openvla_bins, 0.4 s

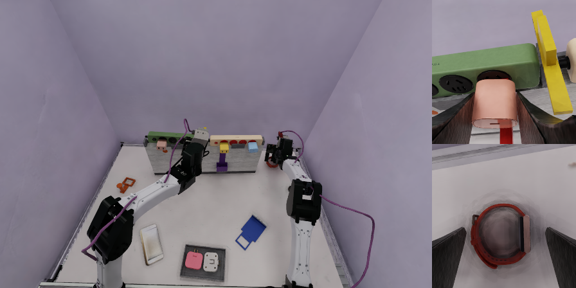R 348 82 1086, 12 -13 98, 98 15 -9, 86. L -107 5 840, -8 -63 77, 95 18 25, 43. Camera 880, 3 -69 -72

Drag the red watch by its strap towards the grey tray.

128 129 129 127 129 127 254 128 128 128 128 128 128 0
